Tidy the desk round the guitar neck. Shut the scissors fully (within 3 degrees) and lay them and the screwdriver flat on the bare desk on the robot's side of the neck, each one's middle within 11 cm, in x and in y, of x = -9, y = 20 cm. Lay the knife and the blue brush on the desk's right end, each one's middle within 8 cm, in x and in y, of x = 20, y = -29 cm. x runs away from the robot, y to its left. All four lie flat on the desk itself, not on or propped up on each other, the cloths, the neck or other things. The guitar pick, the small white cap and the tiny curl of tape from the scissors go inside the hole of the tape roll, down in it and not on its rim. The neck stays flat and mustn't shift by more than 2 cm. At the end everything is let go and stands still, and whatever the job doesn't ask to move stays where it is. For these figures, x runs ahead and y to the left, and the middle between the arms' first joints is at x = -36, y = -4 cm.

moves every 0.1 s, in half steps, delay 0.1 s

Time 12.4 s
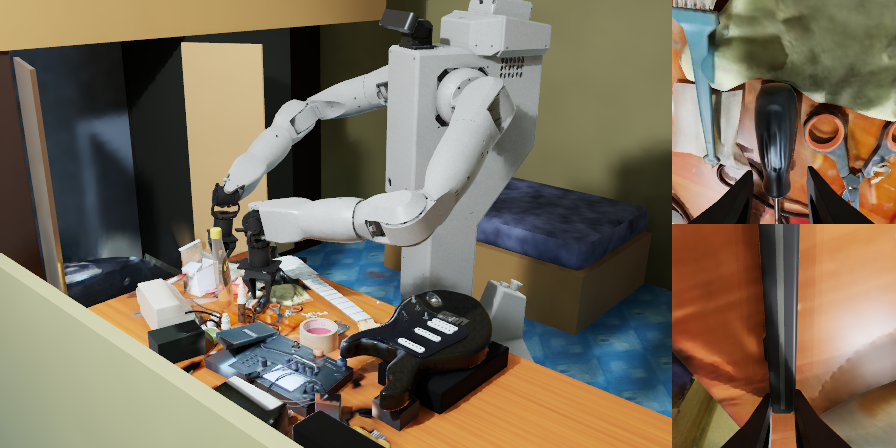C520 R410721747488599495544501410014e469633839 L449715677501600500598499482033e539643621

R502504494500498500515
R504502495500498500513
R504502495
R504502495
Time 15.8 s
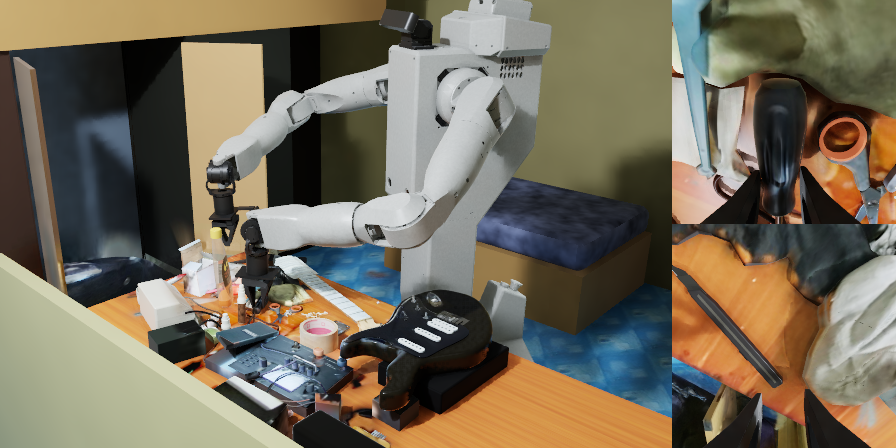C520 R419702743506600499485500401026e464626837 L447720675500600500598500483025e539644622

L503472497
L501468496
L505468493
L510468495
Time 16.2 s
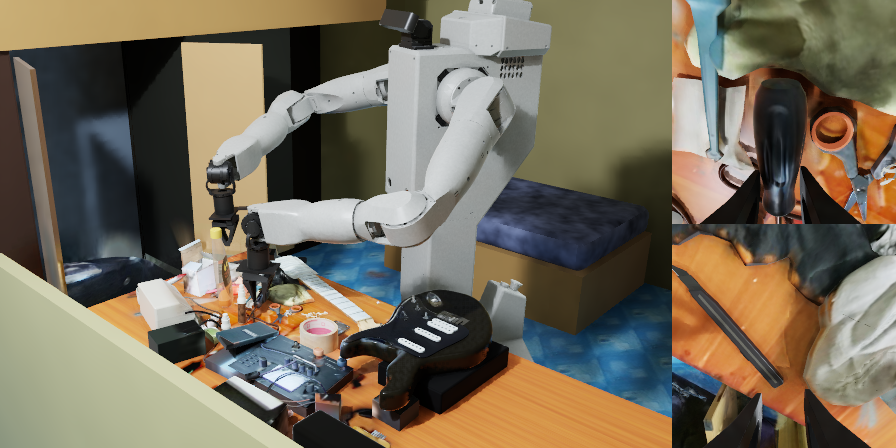C520 R419702743506600500485501401026e464626837 L448716676500600500598500482025e539643621

L508472496
L505478498
L503482497
L504484499
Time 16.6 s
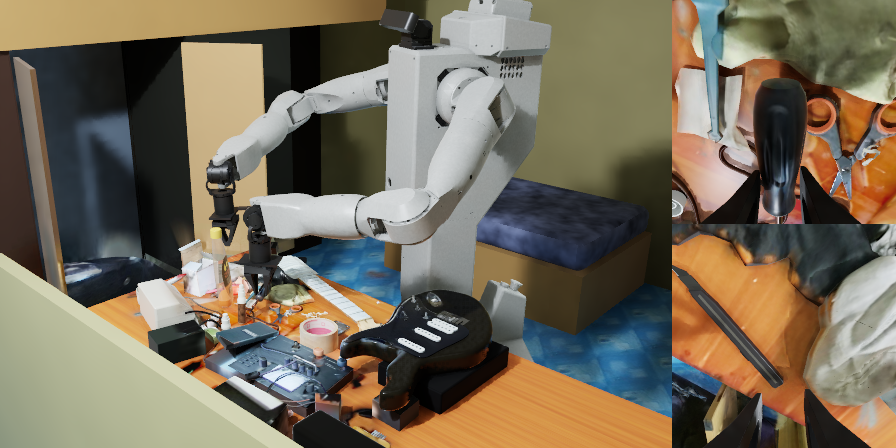C520 R419702743506600500485501401026e464626837 L449711675500600500598500482025e540641619

L504484499
L505482498
L503486499e497482490
L503492499e496484492
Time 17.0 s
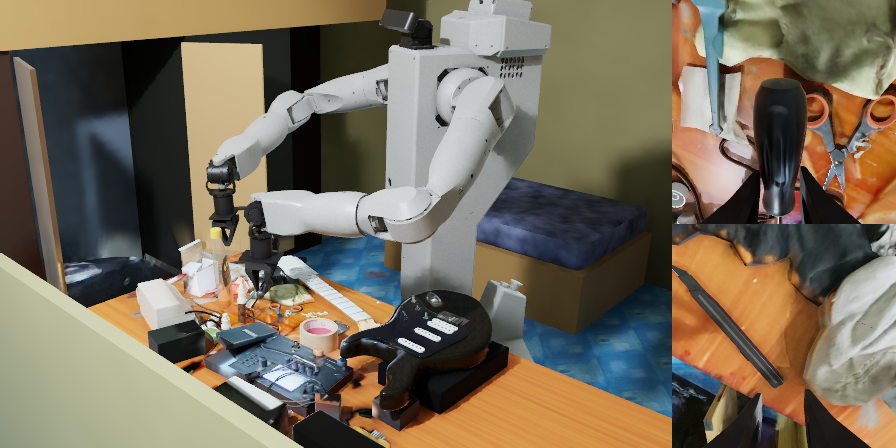C520 R419702743506600500485501401026e464626837 L450708675500600500598500482025e541640618

L499494497
hold
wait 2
R513494488494514498500 L530500498500494500490
R525488473491530495500 L560502498500486500490
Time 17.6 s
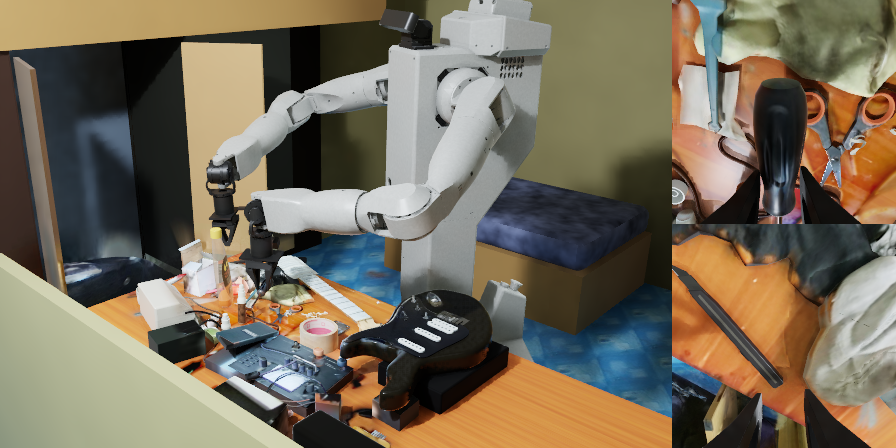C520 R419702743506600500485501401026e464626837 L451707675501600500598499482025e540638617

R521490478493522495500 L552504497501488498490
R520498486495516496500 L557510495499488496490
R521498484492520497500 L565508496499484497490
R524494481491524497500 L582506504500482500490
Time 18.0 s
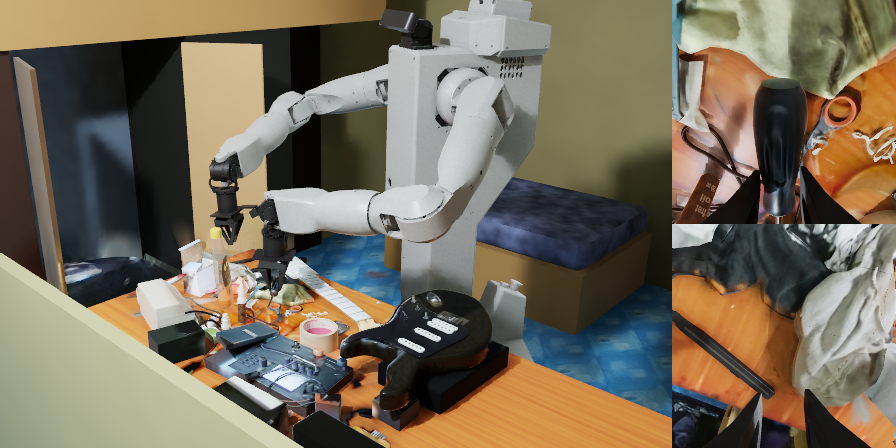C520 R423699738508600494469497405026e465627837 L460706674500600500600500492025e548638612

R518496485492516497500 L564508500501488498490
R515496488495516496500 L564508493501486498490
R516494485493522495500 L567504497501484498490
R520492480491526497500 L580502503502482501490
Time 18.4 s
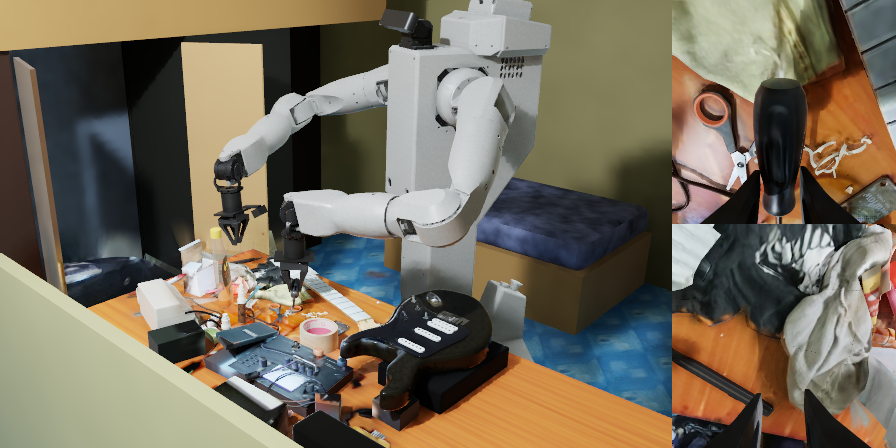C520 R426698735509599489459494409026e465628838 L472708674501600500600499501025e556638609

R518496485492516497500 L562506499501486498490
R517500489495516496500 L565510498501486498490
R516498485493522495500 L570506500501484498490
R518494479492526497500 L582502504501482498490e572514490
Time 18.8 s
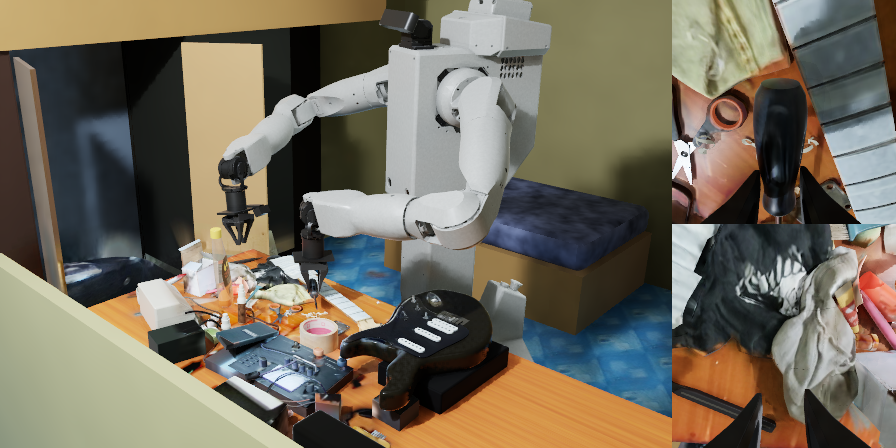C520 R430697730509598482444490418026e467630839 L485707674499600500599501514025e567638605

R516498485494516498500 L566506498501488496490e559516496
R516502486495516496500e510520502 L568514499501486498490
R513500481493520495500e512524502 L578512501501484498490
R517502476491524495500 L597510503501478498490e650626573
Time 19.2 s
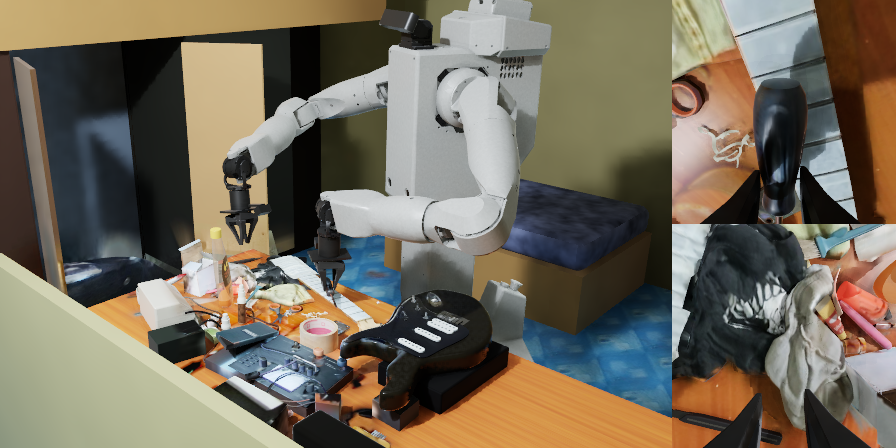C520 R432695726508597477433488427026e468632839 L494706673499600500598501522025e577642604

R518506481493516495500 L602514507501478496490e646616572
R521508478493516495500 L624522504502472494490e678628591
R514504473492522497500 L640524501501466496490e702634611
R515502469491526497500 L658528499499460496490e730634629
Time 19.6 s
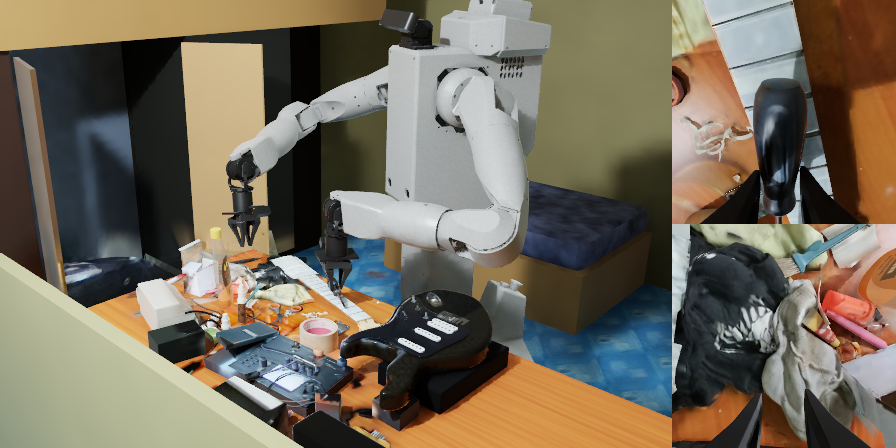C520 R434695723507596471423487438026e470635839 L499707674498600500597502525025e585649608

R516504480494514498500 L648528496499462496490e712618619
R511506493 L637526492499464496490e695602608
R509506482495516496500 L630548487498466493490e689594608
R511506464489532494500 L620572486498470493490e680586609
